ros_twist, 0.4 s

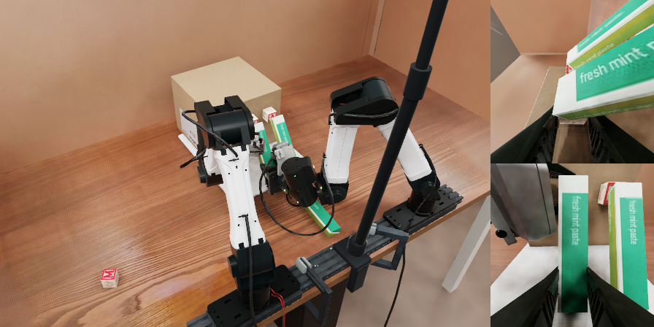R 323 3 52, 98 -3 -19, -3 -100 0, 33. L 420 9 136, 38 -92 1, 3 0 -100, 31. Camera -428 527 844, 65 -39 -65, -52 -86 -1

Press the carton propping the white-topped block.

right_twist: {linear: {x: 0.000, y: 0.000, z: 0.001}, angular: {x: 0.00, y: 0.00, z: 0.00}}
right_gripper: {position: 0.060}
left_twist: {linear: {x: 0.002, y: 0.002, z: 0.000}, angular: {x: 0.01, y: -0.01, z: 0.01}}
left_gripper: {position: 0.044}
